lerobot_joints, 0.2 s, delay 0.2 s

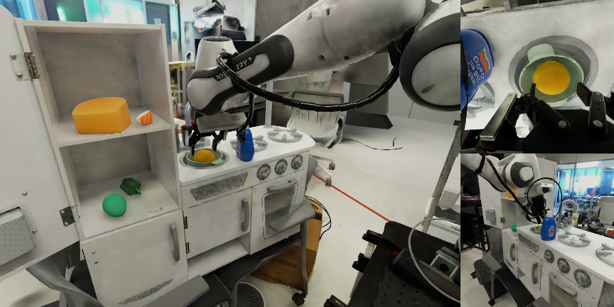R joints 18 59 -24 -61 15 133 18, 850 31 293, 31 -11 -94, 34 94 0, 72. Camera 273 515 606, 63 -67 -40, -73 -69 0
{"j1.pos": 17.9, "j2.pos": 58.6, "j3.pos": -24.1, "j4.pos": -61.2, "j5.pos": 15.5, "j6.pos": 133.1, "j7.pos": 18.4, "grip.pos": 82}

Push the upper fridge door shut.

{"j1.pos": 33.2, "j2.pos": 44.9, "j3.pos": -34.3, "j4.pos": -78.7, "j5.pos": 8.1, "j6.pos": 133.3, "j7.pos": 29.3, "grip.pos": 82}
